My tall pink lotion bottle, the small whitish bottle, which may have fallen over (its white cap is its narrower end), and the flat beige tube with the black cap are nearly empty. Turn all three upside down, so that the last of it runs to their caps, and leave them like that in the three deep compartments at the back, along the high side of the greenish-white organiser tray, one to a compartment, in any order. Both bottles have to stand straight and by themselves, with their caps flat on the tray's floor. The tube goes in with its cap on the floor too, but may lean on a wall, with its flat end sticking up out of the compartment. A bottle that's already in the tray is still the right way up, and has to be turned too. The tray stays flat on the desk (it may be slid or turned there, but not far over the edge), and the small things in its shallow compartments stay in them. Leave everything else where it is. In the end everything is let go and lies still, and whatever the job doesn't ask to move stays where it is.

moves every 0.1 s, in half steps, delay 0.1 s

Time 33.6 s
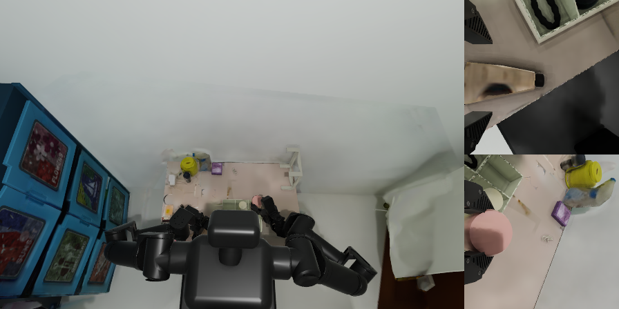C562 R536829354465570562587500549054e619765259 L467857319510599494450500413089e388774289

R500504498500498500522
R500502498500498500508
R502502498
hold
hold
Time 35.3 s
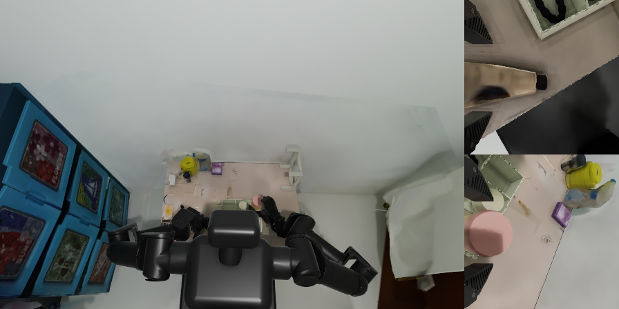C562 R536830354465570562587500549084e620765259 L467865319510599495451500413089e390776289

L501510496500500498460
L498508498500500500460
L498504498500500502460
L500500498500500500460
L498500498500500500460
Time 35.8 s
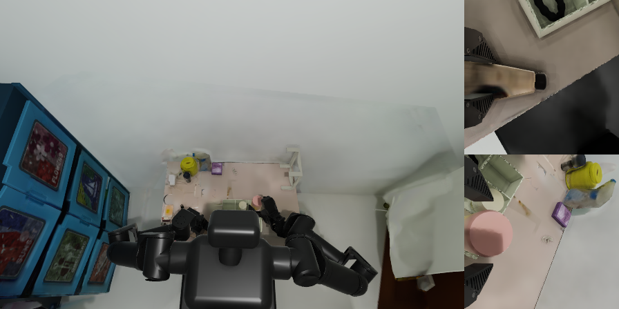C562 R536830354465570562587500549084e620765259 L468866319511599495450501413038e390776288

L498500496500500500468
L498500496500500500468
L498500498500500500468
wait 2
R500480500 L502472500504504499490
R500460500 L506446503508510499490
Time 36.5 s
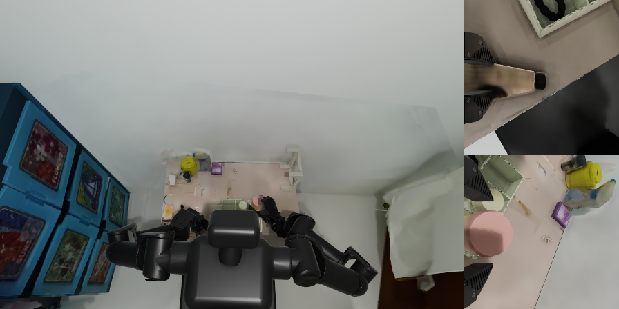C562 R536829354465570562587500549084e620764259 L467865319510599495450501413034e389775289

R507444505 L515444508516520496490
R515438506 L520454516522528495490
R534456510504504499500 L520466512522532495490
R546478512504506499500e520462481 L520472514524532495490
R547500506 L518476514524530495490
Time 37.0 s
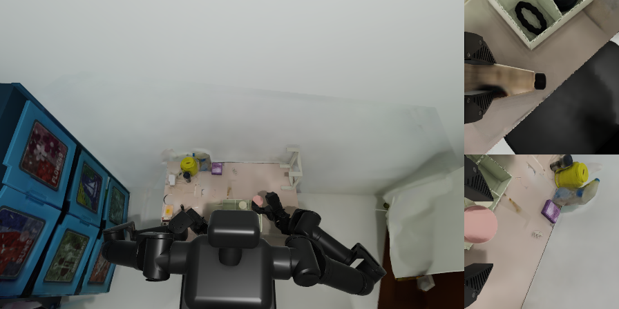C562 R540818356465569563588500548084e624758260 L471854322514599509433516427034e386771289

R545502508502504500500 L520476512524530495490
R541504507502504502524 L520474514524530495490
R537506503502504502524 L520474514522530495490
R535506504502506500519 L518474516524530495490
R531506502500506500509 L518476516524532495490
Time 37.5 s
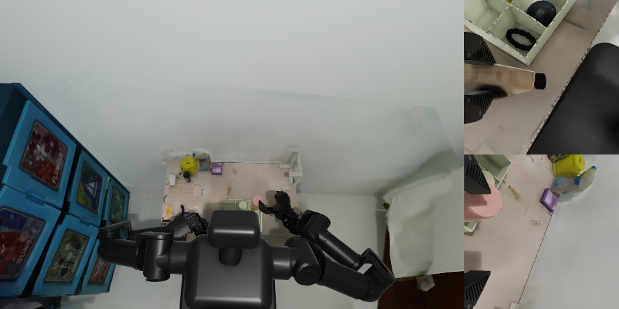C562 R550817358466567566589500545103e627751254 L476848325523594525418532454034e382767290

R525504505502504502500 L518476512524532495490
R525502505502504502500 L518474516524530495490
R522504501500506502500 L518476512522530495490
R519502504502506502500 L520474516524530495490
R517502504 L518476514524530495490
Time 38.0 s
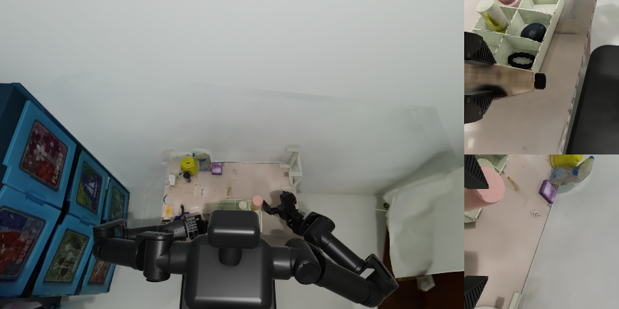C562 R555817359468565569591500542108e626749250 L481842329536586536411543487034e379762290

R514504502502504500500 L518476514524530495490
R510502503 L516476514524530497490
R504504499 L518474516524530497490
L520476516524530495490
L520476516524530495490
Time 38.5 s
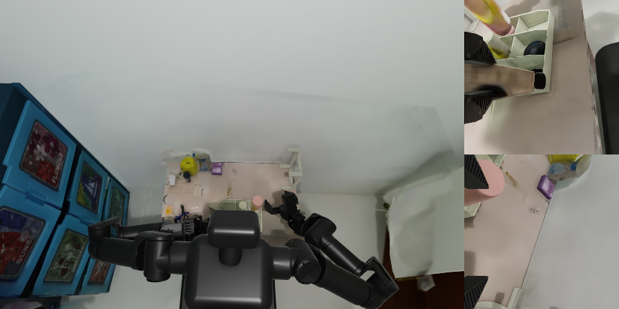C562 R557818360469564570591500541108e626749249 L486836332551576541414546521034e377757291

L518482518524530495490
L521484522526528495490
L519490524524528497490
L523494521524530497490
L523492525526530497490
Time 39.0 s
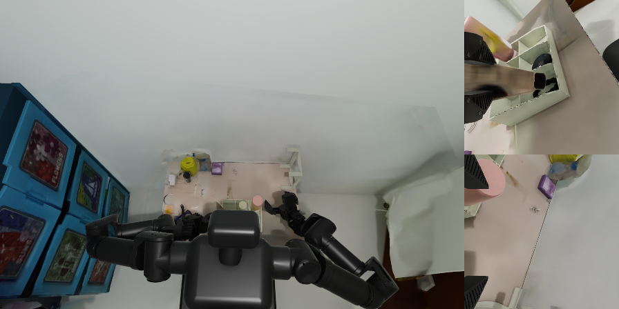C562 R557818359469565570591500540108e626749248 L492832336566564540427542554034e376755292

L523494523524528495490
L523494523524528495490
L523494523524528497490
L523494523524528497490
L523494521524530495490
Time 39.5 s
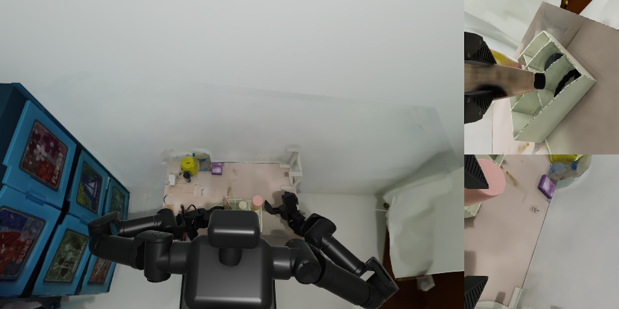C562 R558818359469565570592500540108e626749248 L499829341578553533447529580034e378756294

L521494520522530495490
L521494522524528495490
L519494520524528495490
L516498514522526497490
L508500513514516498490
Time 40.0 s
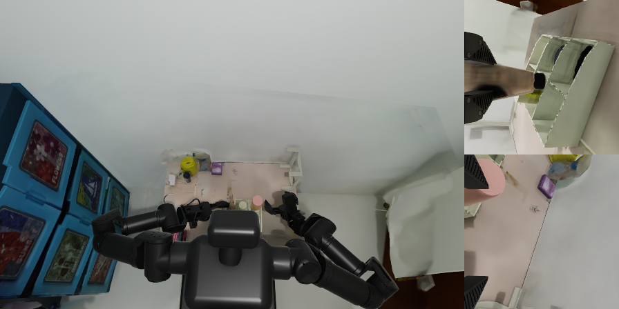C562 R558818359469564570592500540108e626749248 L504828344588543520473513595034e380759297

L507498509514516496490
L509498509518520496490
L507498511514516498490
L507498511516520498490
L509496511522526495490
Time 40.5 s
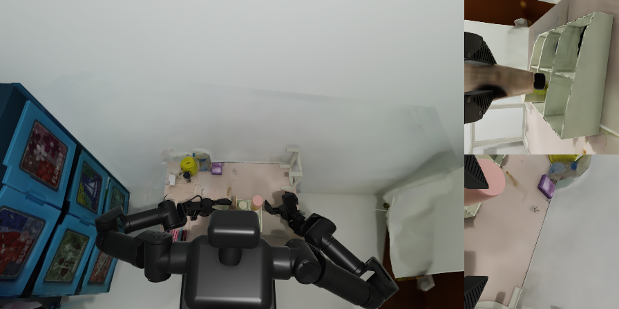C562 R558818359469564570592500540108e626749248 L507827346592539510490500599033e382760300

L505500509514516496490
L503502508510512499490
L505498505512514498490
L503498508508508499490
L501500506
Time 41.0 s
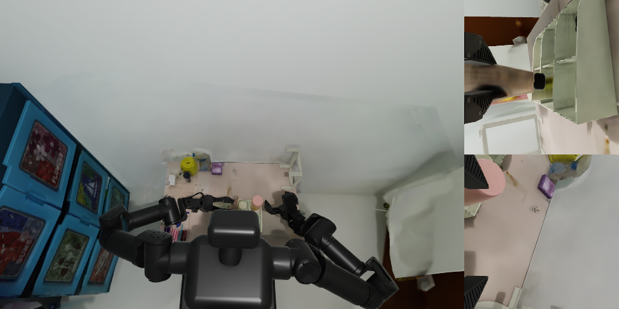C562 R558818359469564570592500540108e626749248 L508827347593536500505488599033e384762302

hold
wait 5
L504520499
L508542499
L506556497
L500552500
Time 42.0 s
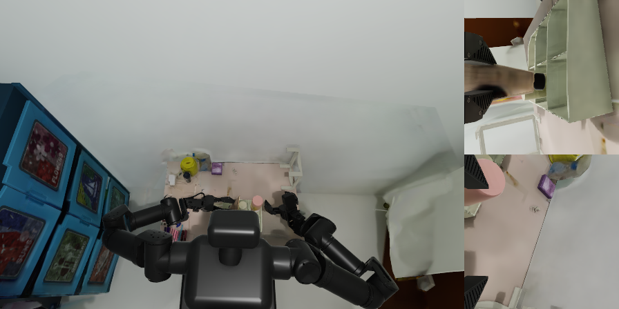C562 R558818359469564570592500540108e626749248 L510832347593536499506487599033e386765303

L496544501
L498536498
L500530498
L500522498
L498518498
